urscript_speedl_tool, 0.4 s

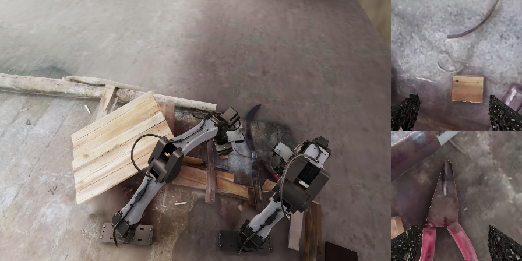R 387 920 432, -28 91 30, 66 -4 75, 64. L 147 919 522, 26 96 10, 24 4 -97, 68. Camera 977, 2 83 55, 100 -2 0

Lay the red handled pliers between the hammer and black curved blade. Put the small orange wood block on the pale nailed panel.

speedl(in_tool([0.001, 0.000, 0.000, 0.00, 0.00, 0.00]), a=5) # right
rq_move(80) # right
speedl(in_tool([-0.001, 0.000, 0.000, 0.00, -0.01, 0.00]), a=5) # left
rq_move(71) # left
